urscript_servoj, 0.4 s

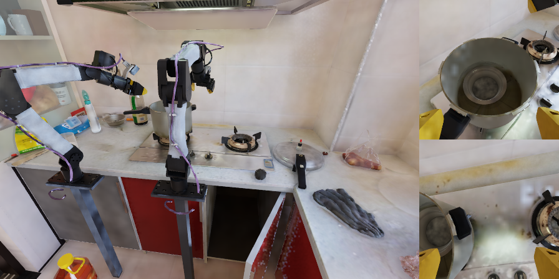R joints -4 97 110 -68 -2 6, 413 -251 311, 58 -1 -81, -13 -99 -8, 79. L joints -24 69 68 -26 19 9, 323 28 326, 64 -64 -43, -71 -71 1, 78. Camera -529 -425 542, 87 12 -48, 14 -99 0
servoj([-0.0679, 1.6887, 1.9162, -1.1817, -0.0322, 0.1039]) # right
rq_move(39) # right
servoj([-0.4237, 1.2046, 1.1826, -0.4487, 0.3267, 0.1563]) # left
rq_move(41) # left

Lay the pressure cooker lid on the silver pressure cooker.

servoj([-0.5185, 1.6485, 1.6945, -1.0164, -0.3377, -0.1964]) # right
rq_move(39) # left
